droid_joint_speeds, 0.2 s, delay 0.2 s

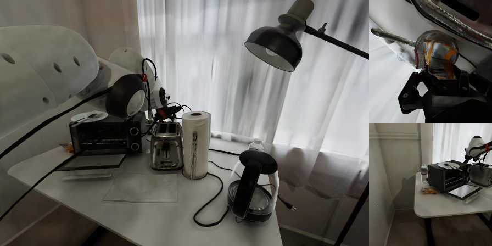R joints -6 66 25 -54 -41 139 -16, 880 94 119, 43 -6 -90, -60 73 -33, 76. Camera 53 -305 470, 89 30 -34, 33 -94 2

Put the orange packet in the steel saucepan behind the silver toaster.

[0.01, 0.03, 0.01, 0.06, 0.00, -0.03, -0.06, 0.00]
